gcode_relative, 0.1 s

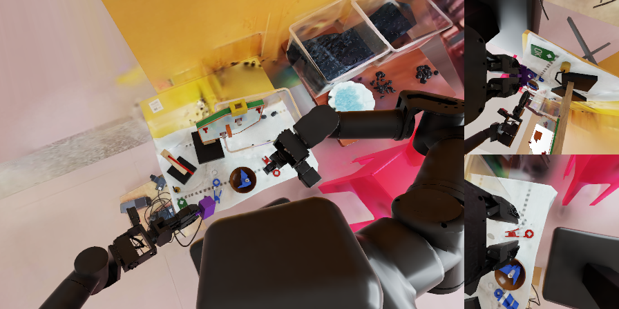R 253 -218 54, 0 0 -100, -19 98 0, 47. L 229 130 77, 10 -88 -47, 41 -40 82, 9. Camera 158 26 900, 24 -13 -96, -45 -89 1

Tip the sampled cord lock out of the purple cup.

T1 G91 G1 X0.0 Y0.0 Z0.0 A0.0 B0.0 C0.0 S47.6
T2 G91 G1 X4.0 Y1.7 Z-1.8 A-0.9 B4.1 C-0.2 S0.0
